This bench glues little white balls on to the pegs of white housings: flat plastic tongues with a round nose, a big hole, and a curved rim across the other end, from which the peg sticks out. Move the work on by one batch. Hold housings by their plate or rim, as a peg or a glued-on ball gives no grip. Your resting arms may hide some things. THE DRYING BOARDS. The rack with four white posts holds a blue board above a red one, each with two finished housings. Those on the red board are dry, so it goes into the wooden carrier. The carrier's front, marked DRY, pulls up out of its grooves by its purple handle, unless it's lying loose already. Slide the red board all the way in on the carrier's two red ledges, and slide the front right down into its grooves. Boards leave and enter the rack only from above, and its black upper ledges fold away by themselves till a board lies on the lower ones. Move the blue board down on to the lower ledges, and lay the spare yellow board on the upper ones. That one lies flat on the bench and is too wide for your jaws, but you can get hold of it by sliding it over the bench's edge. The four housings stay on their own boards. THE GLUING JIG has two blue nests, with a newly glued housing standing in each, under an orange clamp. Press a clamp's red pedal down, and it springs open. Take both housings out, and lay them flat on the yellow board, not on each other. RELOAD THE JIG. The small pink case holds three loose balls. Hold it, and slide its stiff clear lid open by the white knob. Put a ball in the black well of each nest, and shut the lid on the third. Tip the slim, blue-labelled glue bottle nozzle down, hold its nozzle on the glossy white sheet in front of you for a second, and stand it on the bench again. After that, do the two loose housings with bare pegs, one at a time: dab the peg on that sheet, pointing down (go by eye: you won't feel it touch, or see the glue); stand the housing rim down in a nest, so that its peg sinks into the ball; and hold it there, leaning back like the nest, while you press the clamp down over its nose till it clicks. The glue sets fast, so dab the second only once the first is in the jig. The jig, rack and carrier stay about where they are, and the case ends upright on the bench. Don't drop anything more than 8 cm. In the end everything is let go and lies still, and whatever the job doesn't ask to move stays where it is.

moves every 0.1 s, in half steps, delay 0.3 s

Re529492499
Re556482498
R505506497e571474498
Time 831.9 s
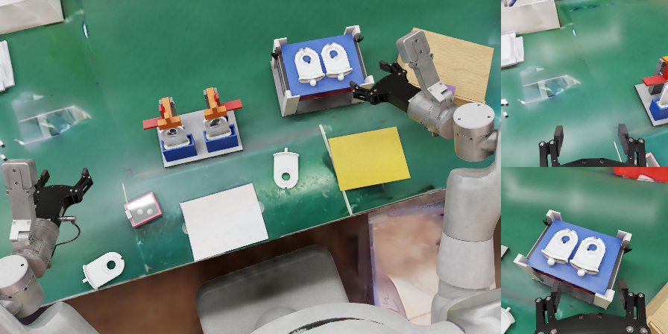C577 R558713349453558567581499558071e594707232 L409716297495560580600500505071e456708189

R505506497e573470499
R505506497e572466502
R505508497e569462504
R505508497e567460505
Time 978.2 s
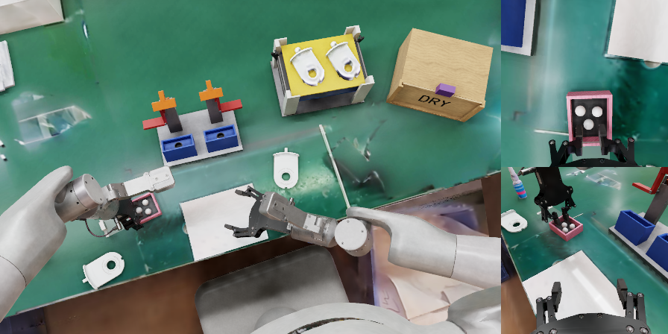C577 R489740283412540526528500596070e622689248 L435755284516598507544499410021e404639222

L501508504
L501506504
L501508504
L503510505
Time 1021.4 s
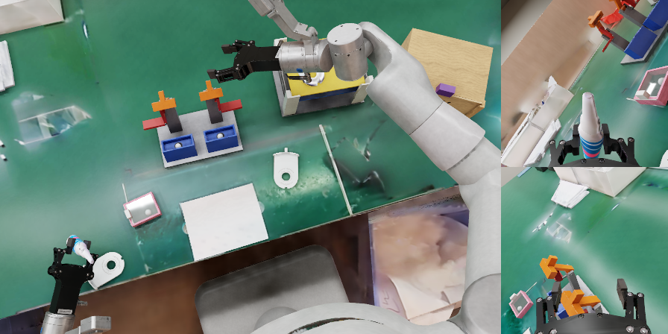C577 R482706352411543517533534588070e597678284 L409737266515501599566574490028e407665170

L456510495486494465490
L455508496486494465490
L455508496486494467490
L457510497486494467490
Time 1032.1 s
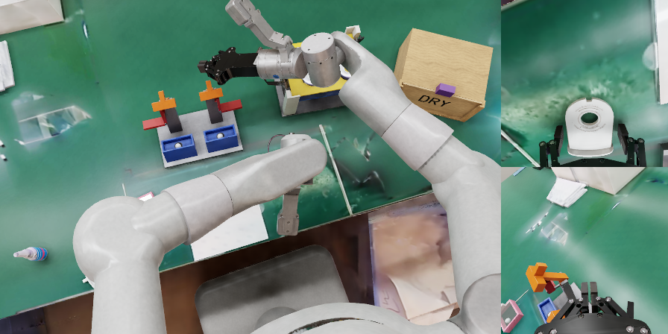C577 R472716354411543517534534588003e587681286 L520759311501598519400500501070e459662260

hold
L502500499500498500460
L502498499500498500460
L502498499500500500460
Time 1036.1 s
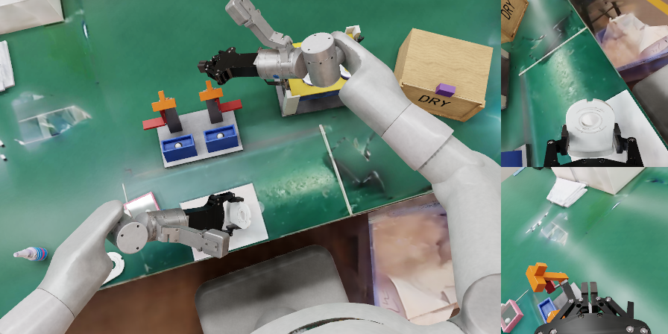C577 R472716354411543517534534588003e587681286 L493746282579557523497540408054e407669208

L475498471488474476490
L474498472486474476490
L474498474486474476490
L472500474485474477490
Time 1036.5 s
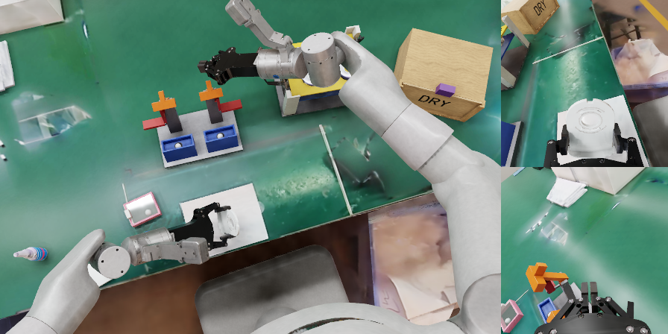C577 R472716354411543517534534588003e587681286 L488745277583545534522530407054e405668199

L474502472485474477490
L477504471487474478490
L479506472487476478490
L482514475488482482490
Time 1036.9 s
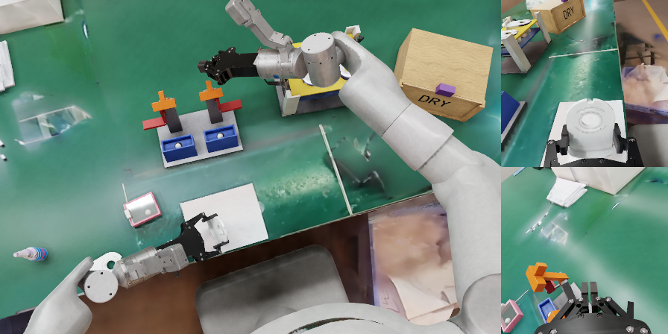C577 R472716354411543517534534588003e587681286 L483744273582534546543515411054e404667191

L487518480493486488490
L493514488496492493490
L498514491
L501514498
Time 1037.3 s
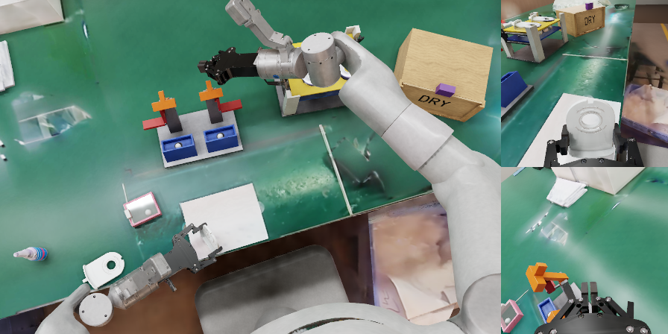C577 R472716354411543517534534588003e587681286 L479744269579527555557503418054e404667187

L501516498
L503514497
L501514496
L501514496
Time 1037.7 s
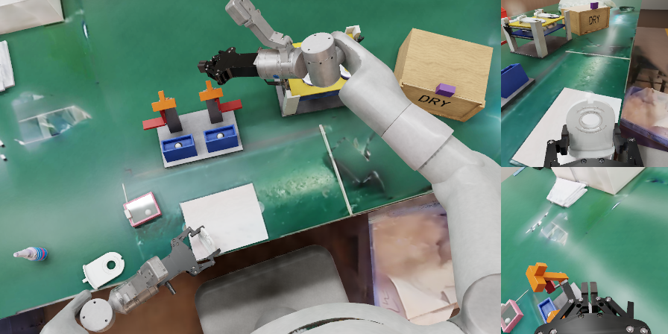C577 R472716354411543517534534588003e587681286 L478747268578525558560500420054e405669187

L501510498
L503504497
hold
hold
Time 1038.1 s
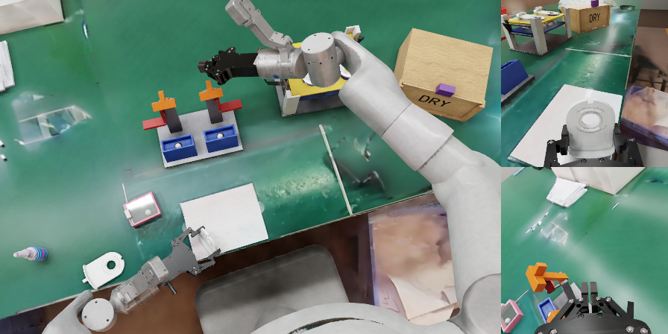C577 R472716354411543517534534588003e587681286 L478750268578525558560500420054e406670188

hold
hold
hold
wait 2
L500470508498494501490
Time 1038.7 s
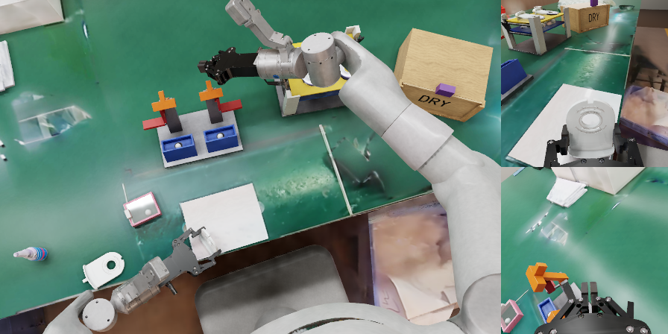C577 R472716354411543517534534588003e587681286 L478750267578525558560499420054e406670187

L501438519498490501490
L502440540498480501490
L502464556498474501490
L506478562496470501490
L507482568495466503490
L513482570496464501490
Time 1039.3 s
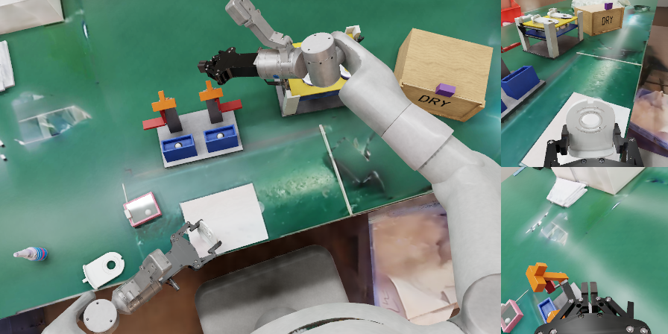C577 R472716354411543517534534588003e587681286 L478742272570528565568498427054e404665185

L513482570494464500490
L513482568494464500490
L513480570496466501490
L513482570496466501490
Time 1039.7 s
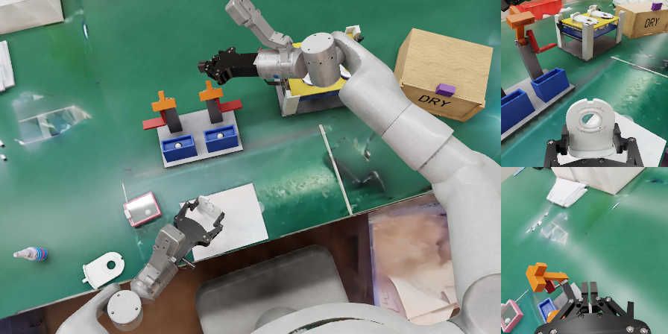C577 R472716354411543517534534588003e587681286 L478740286551533579585497447054e405668187

L512480571496464501490
L514478572496464501490
L514478572496466501490e541548565
L512478573496466501490e549546571
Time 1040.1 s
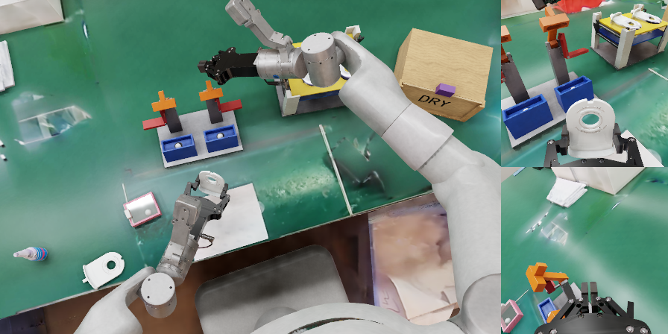C577 R472716354411543517534534588003e587681286 L479738299527539588596497472054e409676193

L509480575495466503490
L510480573496464501490
L509482567496468501490
L511486546498480499490
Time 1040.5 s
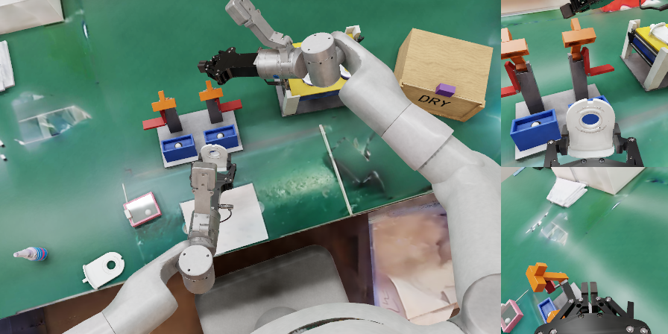C577 R472716354411543517534534588003e587681286 L480736313503544590600498498054e418686205

L504494538498486499490
L497504534496486501490
L499502535498488499490
L500500525498492499490
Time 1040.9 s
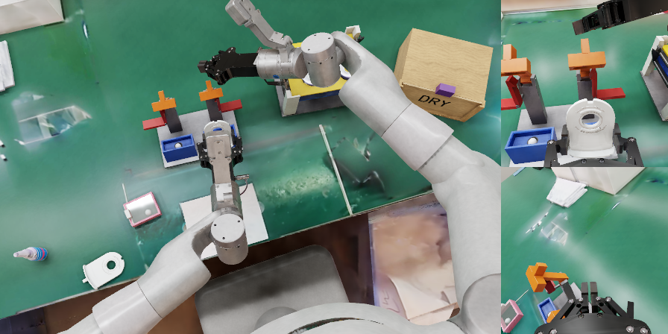C577 R472716354411543517534534588003e587681286 L482734323485547587599499517054e430693216

L495502517
L496504515e513508499
L494508513e512510495
L498512508497500497490
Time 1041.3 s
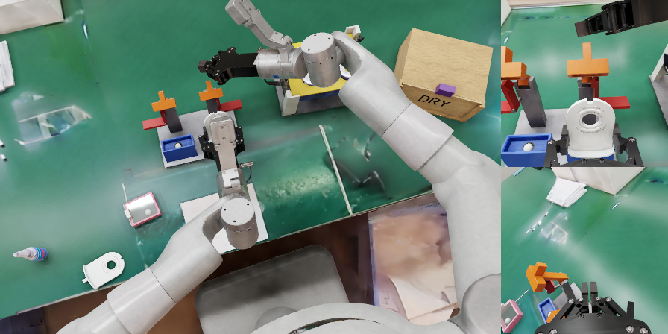C577 R472716354411543517534534588003e587681286 L482735328480549585597500523054e435695220

L496510509
L497506512
L497504512
L497500510
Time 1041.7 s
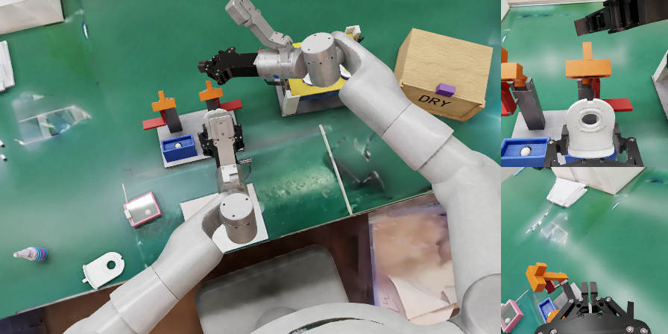C577 R472716354411543517534534588003e587681286 L481737330480550584597500523054e437696220

L497498505
L499496504
L499496504
L499496504
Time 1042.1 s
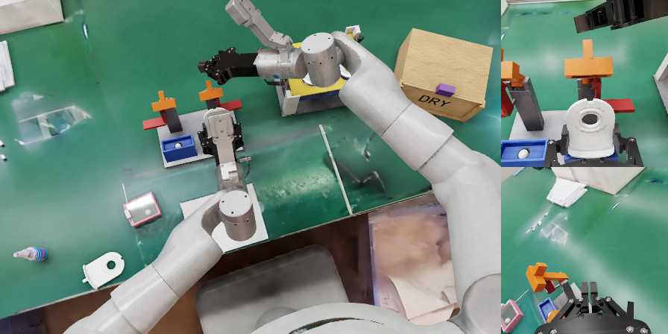C577 R472716354411543517534534588003e587681286 L481738331480550584597500523054e437696221

L499496504
L499496504
L499496504
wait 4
L500510500496498499490
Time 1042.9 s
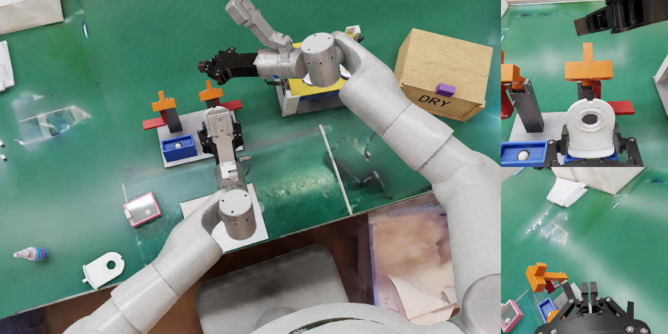C577 R472716354411543517534534588003e587681286 L481738331480550584597500523054e437696221

L501518498492498500490
L500516500
L499512502
L499510504
L499510502
L498510499502500501490
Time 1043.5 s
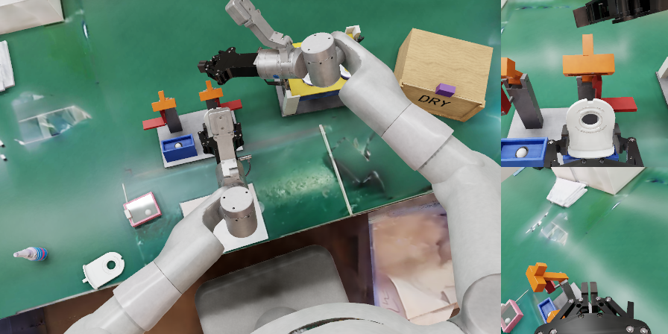C577 R472716354411543517534534588003e587681286 L481740332479553582597500524054e438696222

L500508500506500502490
L501510496508502502490
L503510495510502503490e508512484
L502510492511500505490e509514482
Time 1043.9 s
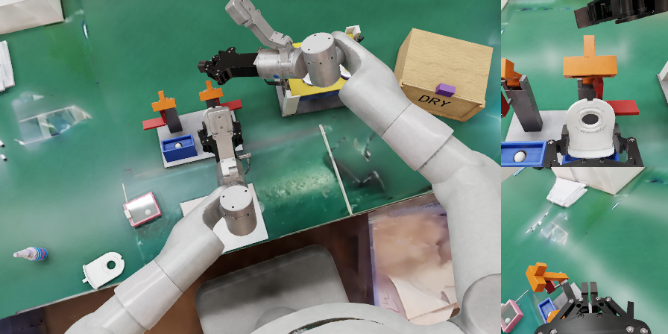C577 R472716354411543517534534588003e587681286 L480741333479552583597500525054e439696222

L501512488512500503490
L502514486510500503490
L502516484507500504490
L503510490
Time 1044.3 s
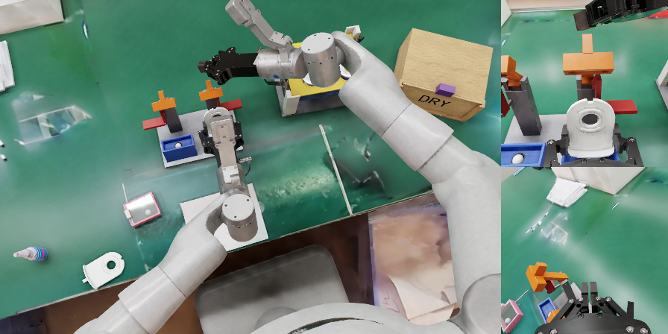C577 R472716354411543517534534588003e587681286 L481741333478543588597500524054e440698220

L504508493
L503508495
L503508495
L503508495
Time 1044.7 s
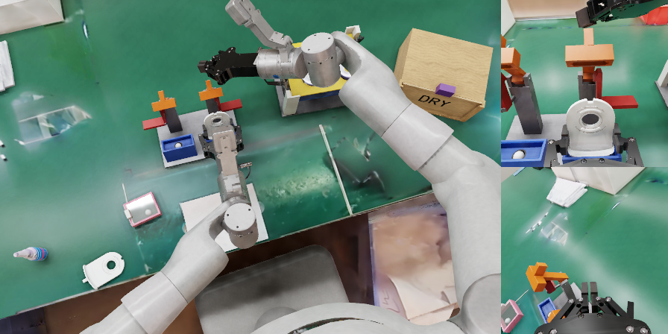C577 R472716354411543517534534588003e587681286 L481742331477538590597500524054e440699218

L503508495
L503508495
L503506495
R506504477 L502506494
R512508456 L502506494
R518514447 L503506495
R517514453 L502506494
R515514458 L502506494
R514516462 L502506494
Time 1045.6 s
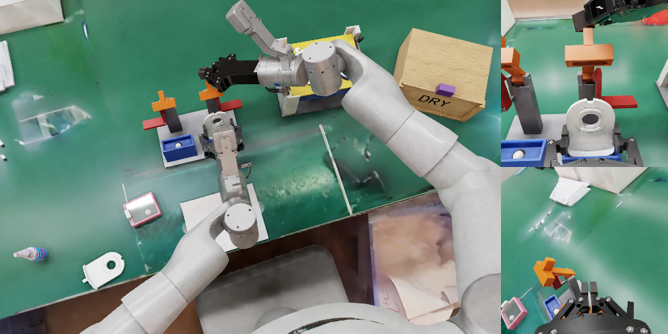C577 R472716349411542518533533588003e590682283 L481742331477538590597500524054e441699218

R513520466 L501506496
R512522472 L501506496
R510524478 L501506496
R509526482 L501506496
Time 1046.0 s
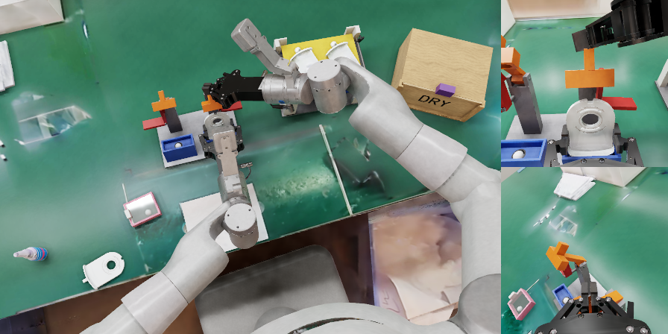C577 R474717341411542518533533588003e596685279 L481742331477538590597500524054e441699218

R508524486 L501506496
R507524489 L501506496e504506491
R506522493 L501506496e505506489
R506526491 L501506496
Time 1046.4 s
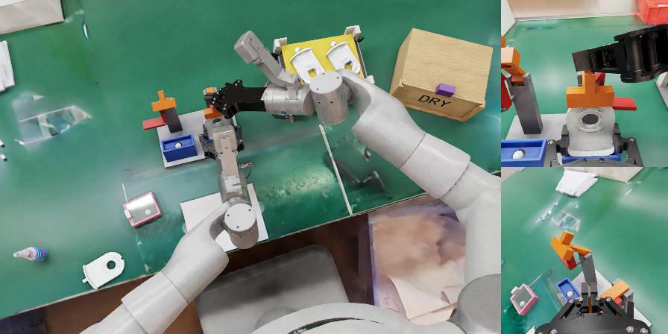C577 R475720338411542518533534588003e598686277 L481742331477538590597500524054e441699218

R507528489 L501506496
R506532487 L501506496
R506534485 L501506496
R508534486497498495500 L501506496
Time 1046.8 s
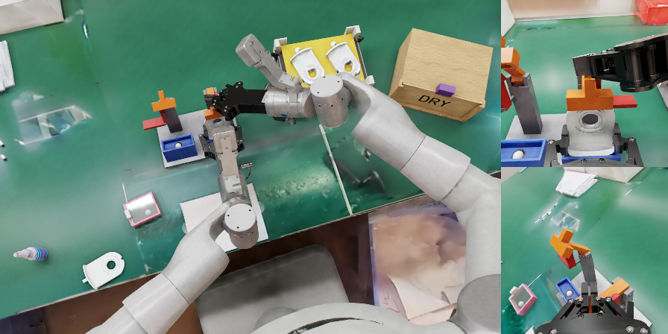C577 R475721337411541518533533588003e598687276 L481742331477538590597500524054e441699217

R508534486495496495500 L501506496
R508532486495498495500 L501506496
R508532486496498493500 L501506496
R508532486496498493500 L501506496
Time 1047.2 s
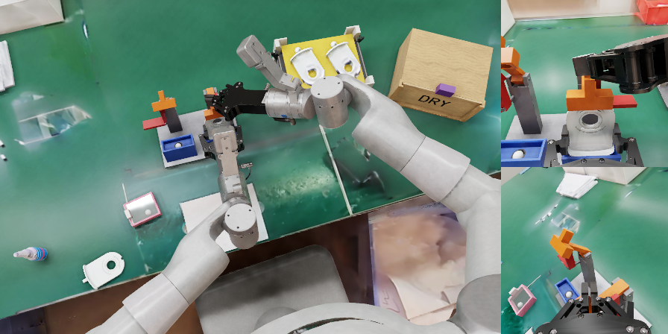C577 R475721338410540519533533588003e598687276 L481742331477538590597500524054e441699217

R508532486496498493500 L501506496
R508532486496498493500 L501506496
R508532486496498493500 L501506496
R502504494496498493500 L501504498500500500518
R495476503496498493500 L501502498500500500518
R488450513 L500502500498500499516
R485446517 L497492505500500500505
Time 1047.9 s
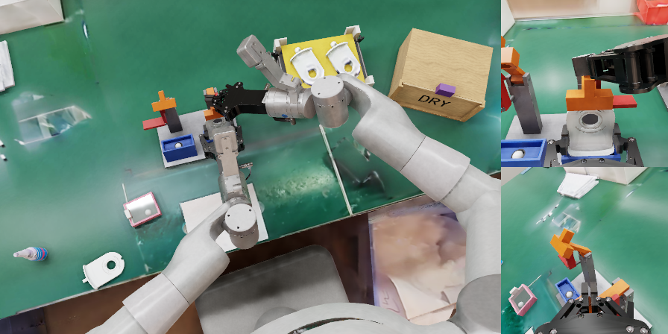C577 R475721337410539518532533589003e598687276 L481742331478538590597500524054e441699217

R466460520 L497488505
R444476523 L496488507
R429474525 L496490507
R446480517 L496490507
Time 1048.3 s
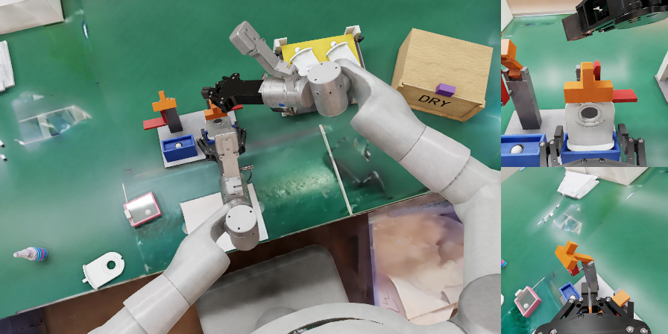C577 R473715340411543517533534588003e595684280 L482744330478539589597501524070e441700217

R446486517 L501480488
R439494521 L506472469
R426488522 L512476454
R451488514 L508488469
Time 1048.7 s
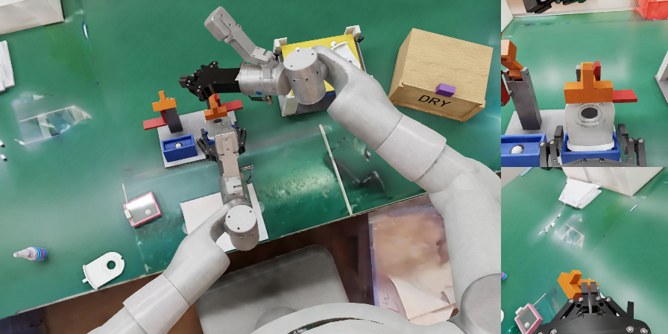C577 R462711344411543517533534588003e585683284 L481743330478539589597501524070e441700216

R463518507 L491492463493506502500
R464550509 L476492448486512505500e452486454
R473542501 L479494461491510504500e467492460
R486512498 L469496467488512505500
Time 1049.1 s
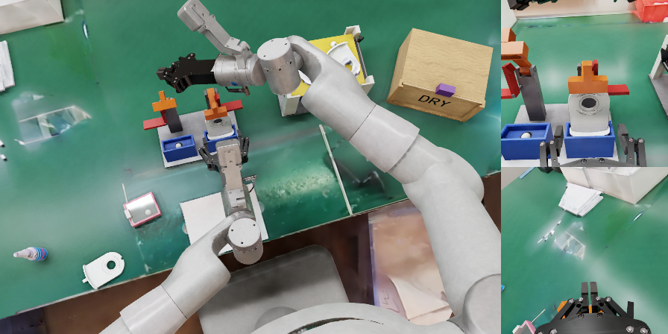C577 R451710348411543517533534588003e574681287 L483739323478539589597501523070e438700212

L457500458481520509500
L457496468486514507500
L456492470486514507500
L454496461481520509500
